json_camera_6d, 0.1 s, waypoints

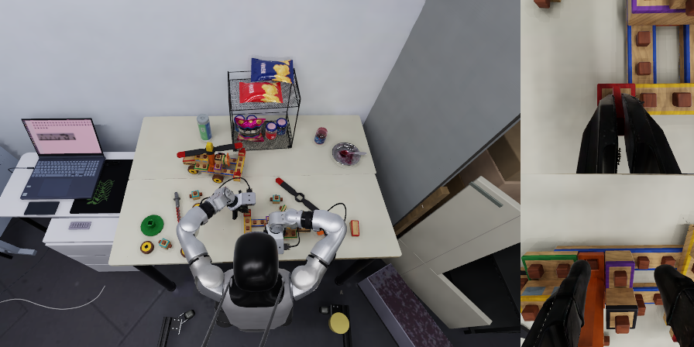R 50 250 1103, -4 53 85, -100 2 -7, 45. L -56 157 1187, 49 43 75, 4 85 -52, 6. Camera 1169, 2 -53 -85
{"right": {"position": [0.050, 0.250, 1.103], "rotation": [0.052, 0.849, -0.526, -0.998, 0.021, -0.065], "gripper": 0.045}, "left": {"position": [-0.056, 0.157, 1.187], "rotation": [0.868, -0.288, -0.404, 0.040, 0.853, -0.520], "gripper": 0.006}}

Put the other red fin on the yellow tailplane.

{"right": {"position": [0.050, 0.250, 1.103], "rotation": [0.048, 0.847, -0.530, -0.998, 0.018, -0.063], "gripper": 0.045}, "left": {"position": [-0.056, 0.160, 1.189], "rotation": [0.873, -0.283, -0.398, 0.039, 0.852, -0.522], "gripper": 0.000}}
